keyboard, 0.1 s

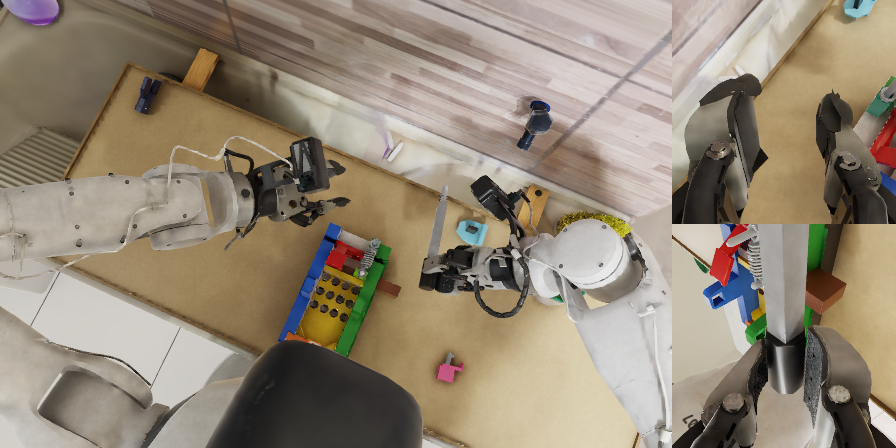R 143 896 122, -70 71 8, 67 70 -25, 22. L 2 880 243, 86 45 24, 21 10 -97, 32. Camera 1060, 0 98 21, 100 0 0

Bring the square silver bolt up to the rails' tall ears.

R> a11 r4 w4 j4 x22 L> d1 k3 q2
